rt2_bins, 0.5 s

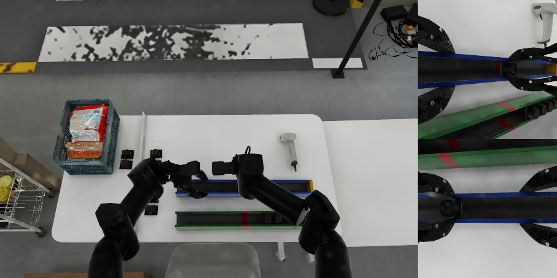R 493 -126 68, 0 0 -100, 100 -5 0, 32. L 499 22 46, -2 -61 -79, -100 4 0, 62. Camera 70 6 1362, 45 0 -90, -4 -100 -1

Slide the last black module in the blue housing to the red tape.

0 129 129 129 128 128 128 63 128 128 128 128 128 128 49
